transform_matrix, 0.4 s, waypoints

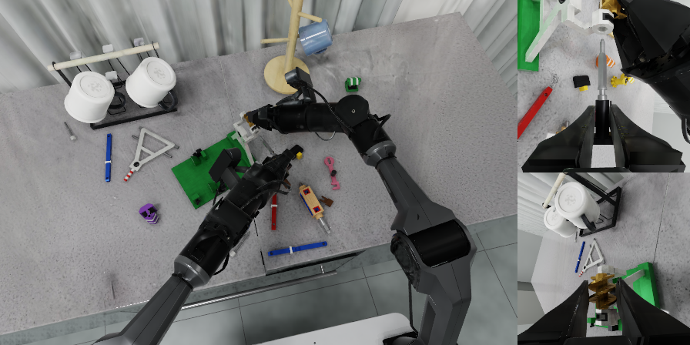R 532 -68 143, 43 79 -43, 25 -56 -79, 27. L 419 -96 133, 63 -54 -56, 22 -56 80, 13. Camera 141 -2 759, 39 -7 -92, -20 -98 -1
right matrix: 0.868 0.247 0.431 0.532 -0.235 -0.561 0.794 -0.068 0.438 -0.790 -0.429 0.143; gripper: 0.027
left matrix: 0.742 0.225 0.632 0.419 0.629 -0.561 -0.539 -0.096 0.234 0.797 -0.557 0.133; gripper: 0.013

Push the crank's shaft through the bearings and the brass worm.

right matrix: 0.912 0.230 0.341 0.530 -0.164 -0.557 0.814 -0.059 0.377 -0.798 -0.470 0.133; gripper: 0.000
left matrix: 0.745 0.224 0.628 0.419 0.623 -0.569 -0.536 -0.096 0.238 0.791 -0.564 0.132; gripper: 0.000
